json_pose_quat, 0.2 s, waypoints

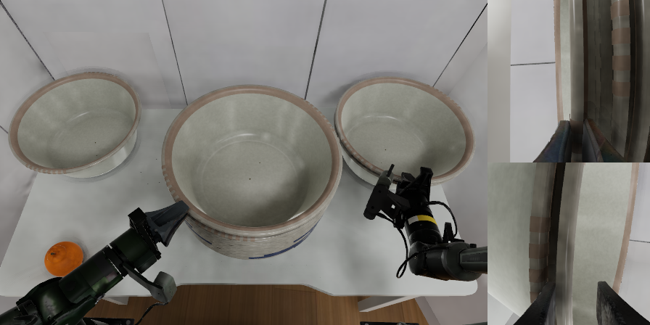R 343 -367 154, 90 -20 -40, 39 -8 92, 21. L 199 119 295, 74 -66 -13, -9 9 -99, 7. Camera -5 -2 804, 51 2 -86, 2 -100 -1
{"right": {"position": [0.343, -0.367, 0.154], "rotation": [0.429, 0.651, 0.525, 0.342], "gripper": 0.021}, "left": {"position": [0.199, 0.119, 0.295], "rotation": [0.269, -0.304, 0.687, -0.602], "gripper": 0.007}}

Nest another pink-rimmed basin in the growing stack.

{"right": {"gripper": 0.020}, "left": {"gripper": 0.000}}
